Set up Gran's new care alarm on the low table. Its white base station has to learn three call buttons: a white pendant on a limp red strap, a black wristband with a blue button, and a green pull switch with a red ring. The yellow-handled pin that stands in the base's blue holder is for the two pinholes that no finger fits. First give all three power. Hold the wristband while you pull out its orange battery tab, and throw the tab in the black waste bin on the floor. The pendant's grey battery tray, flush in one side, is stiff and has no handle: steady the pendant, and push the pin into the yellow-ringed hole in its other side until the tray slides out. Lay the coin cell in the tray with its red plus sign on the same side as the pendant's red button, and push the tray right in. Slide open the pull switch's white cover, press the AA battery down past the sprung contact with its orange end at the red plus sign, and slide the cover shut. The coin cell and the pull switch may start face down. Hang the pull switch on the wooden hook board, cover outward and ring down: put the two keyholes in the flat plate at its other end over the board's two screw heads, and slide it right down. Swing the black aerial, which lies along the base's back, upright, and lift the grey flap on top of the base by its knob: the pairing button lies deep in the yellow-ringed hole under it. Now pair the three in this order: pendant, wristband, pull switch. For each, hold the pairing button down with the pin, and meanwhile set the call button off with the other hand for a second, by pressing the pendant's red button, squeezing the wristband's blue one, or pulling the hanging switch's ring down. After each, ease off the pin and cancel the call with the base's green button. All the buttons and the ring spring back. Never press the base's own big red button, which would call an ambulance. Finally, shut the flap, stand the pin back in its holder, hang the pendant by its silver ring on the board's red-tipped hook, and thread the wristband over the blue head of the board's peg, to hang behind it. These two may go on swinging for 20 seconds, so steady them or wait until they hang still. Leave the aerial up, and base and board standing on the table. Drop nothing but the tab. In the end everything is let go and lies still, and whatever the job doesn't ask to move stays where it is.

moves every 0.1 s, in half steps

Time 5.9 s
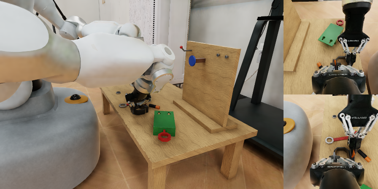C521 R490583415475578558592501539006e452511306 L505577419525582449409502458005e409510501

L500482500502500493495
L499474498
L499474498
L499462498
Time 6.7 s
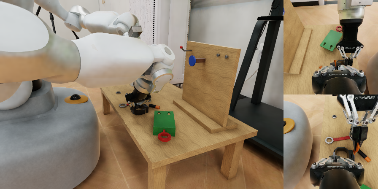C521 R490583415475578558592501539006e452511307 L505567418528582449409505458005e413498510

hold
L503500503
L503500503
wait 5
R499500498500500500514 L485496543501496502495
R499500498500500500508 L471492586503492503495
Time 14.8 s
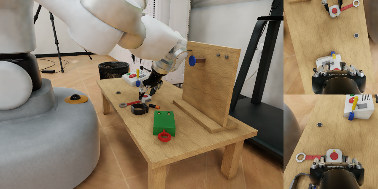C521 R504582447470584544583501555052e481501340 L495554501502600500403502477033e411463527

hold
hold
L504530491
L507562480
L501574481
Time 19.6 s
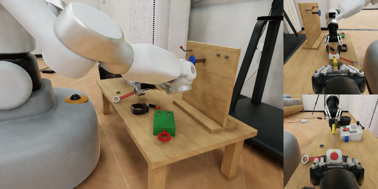C521 R498573450457547577587501549052e472510333 L488561471544549425414501450013e374484532

L504516491
L503516489
L503512489
L502506493
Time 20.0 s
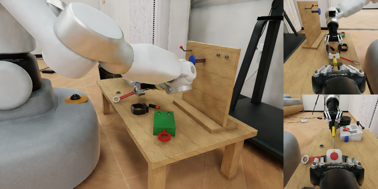C521 R498573450457547577587501549052e472510333 L489563470544549425414501450013e375485532

L501504496
L499504498
hold
hold
L499502496
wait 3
L499502498
L501504496
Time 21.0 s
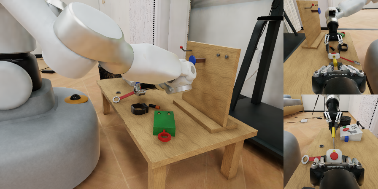C521 R498573450457547577587501549052e472510333 L489564469544549425414501450013e376485531

L502506491
L506506490
L509510485
L509514481
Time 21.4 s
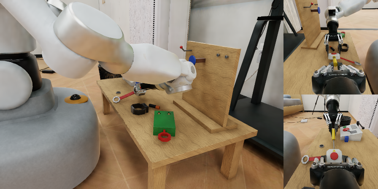C521 R498573450457547577587501549052e472510333 L490565467544549425414501450013e377487531

L511516478
L511516478
L511516478
L511516478
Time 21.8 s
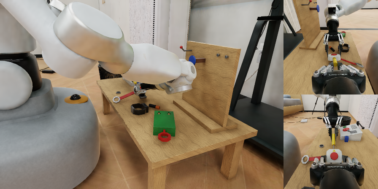C521 R498573450457547577587501549052e472510333 L492568463544549425414501450013e380489529

L511516478
L511516478
L507510486
L501506496
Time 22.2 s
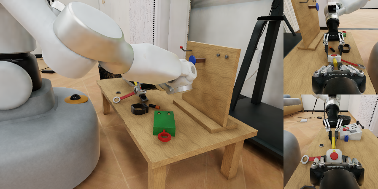C521 R498574450457547577588501548052e472510333 L494570459544549425414501450013e382491528

hold
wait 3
L490490515
L480478532
L475470546
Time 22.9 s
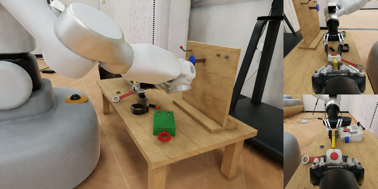C521 R497573451456547577587501549052e472510334 L492569462544549425414501450013e380490529

R506504492 L475468548
R507504494 L475464552
R505504495 L472460557
R508512500483500490490 L481464561516502506490
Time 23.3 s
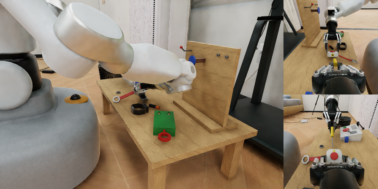C521 R498574450458549576588501548052e472509334 L485564473543552426414500450013e375483532

R510522506466500480490 L497464561529506509490
R505516517458496474490 L519460549540512510490
R501516518455494472490 L524472545545514515490
R501516518458496474490 L531472537548514516490e560476501
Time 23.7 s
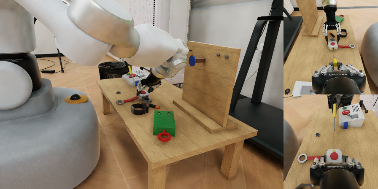C521 R501579451469576556588501547052e477505336 L487561485530576443410503457013e380476534

R499514519463496477490 L529474538550514516490e569476496
R495514512480496487490 L530470535547514514490
R494512508495496495490 L531472537548514516490
R498514499 L529476538548514516490
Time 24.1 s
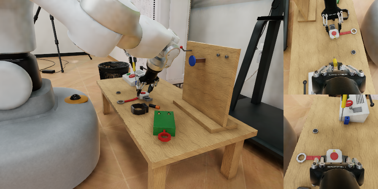C521 R502581453475585546587500549052e481502342 L491557492514595471405505468013e396470532

R498510499 L528478542550514516490
R496506499500500500518 L523488539543510515490
R496504499500500500518 L519496532537508513490
R494504500500498500514 L510516522521504509490e546466479
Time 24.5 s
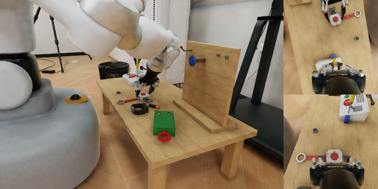C521 R501582453475585546587500548066e480502342 L495557498503600498403503477013e411463527

R496502501 L505530511507502504490e526478489
L500520515
L500504508
L504494501
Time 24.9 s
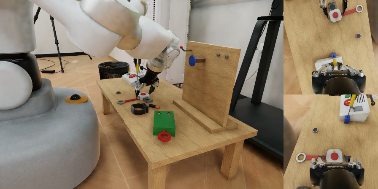C521 R501582453475585546587500549068e480502342 L495561500502600501403502477013e414461526

L504494499
L502494499
L502494501
L502496501
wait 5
R499464498 L499504498
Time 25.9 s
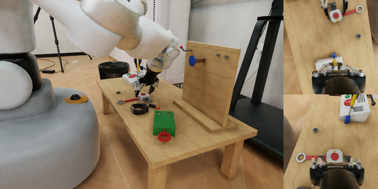C521 R501581453474585546587500549068e480502340 L496560500502600500403502477013e414461526

R499428496 L499510496
R505410474514502507495 L499514496
R507414448526504512495 L497516497e511490495
R509432417529506515491 L497518497e513486494
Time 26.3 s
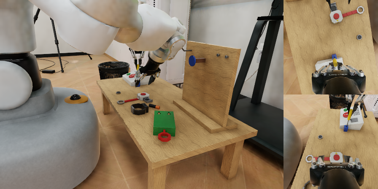C521 R501566446470578555588500548063e479499329 L496562499502600499403502477013e414460526

R500432415531504517493 L497516503
R502432415531506517490 L497514503
R504434414531506517493 L497514503
R502434413531506517484 L497514503
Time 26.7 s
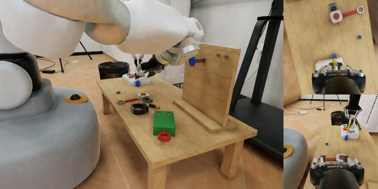C521 R500552430462558572589500546052e471497310 L496562499502600499403502477013e415458525

R504436412531506517487 L497514503e511488495
R504436412531504517491 L497514503e513484494
R506436412531506517500 L497514505
R508466444515506510500 L497514503
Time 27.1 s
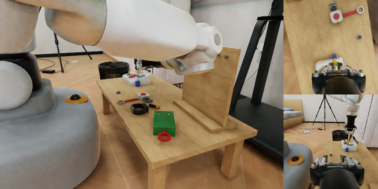C521 R500539414459536584590500544041e463493299 L496562499502600499403502477013e416456525

R506496478 L497514503
L497514503
L497514503
L497514503
L497514503
L497514503
L497514503
L497514503
L497514503
L497514503
L497514503
L497514503
L497494503
L497476503
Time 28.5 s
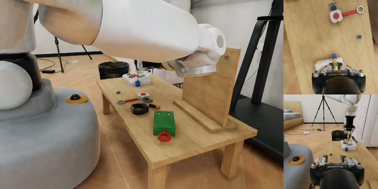C521 R500539412459536584590501543041e462493297 L495561499502600500403502477013e416456525

L498482501
L501496502
L498510499e511488493
L496514499e513488493
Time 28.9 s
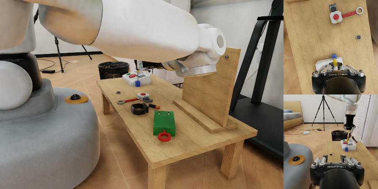C521 R500539412459536584590501543041e462493297 L496560499502600499403502477013e416454525

L497508505
L499502502
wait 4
L499506498
L498508501
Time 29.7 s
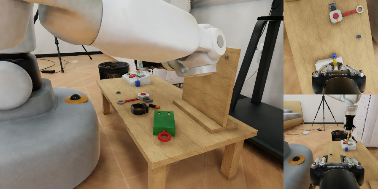C521 R500539412459536584590501543041e462493297 L496561500502600500403502477013e416453525

L498512501
L498516501
L496518501
L498516499
